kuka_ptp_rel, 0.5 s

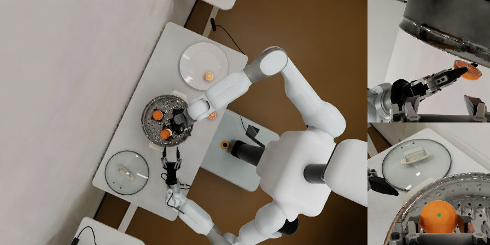R joints 41 69 -90 85 111 -25 1, 584 134 254, 30 58 -75, 83 -55 -9, 53. L joints 47 -39 0 -79 107 8 -60, 521 184 292, 46 -87 18, 86 38 -34, 68. Camera 511 78 1466, 1 -4 -100, -89 -45 1

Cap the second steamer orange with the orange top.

R: PTP_REL {A1 0.33, A2 4.81, A3 -5.23, A4 -7.87, A5 -14.03, A6 -0.31, A7 -17.74}
R: GRIP(47.1)
L: PTP_REL {A1 9.56, A2 5.57, A3 -1.79, A4 -13.10, A5 -10.72, A6 -7.89, A7 10.42}
L: GRIP(68.3)
